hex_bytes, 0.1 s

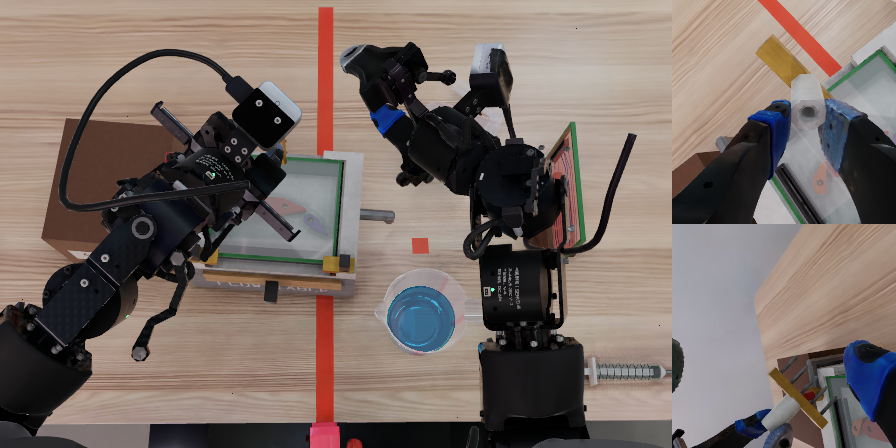R 25 653 339, -60 40 69, 36 91 -21, 77. L -68 685 293, 34 70 63, 73 23 -64, 15. Camera 896, 0 96 29, 100 0 0

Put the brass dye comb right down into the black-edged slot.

8057FE80280280A8052FD7C67F67CC79B746813FFF
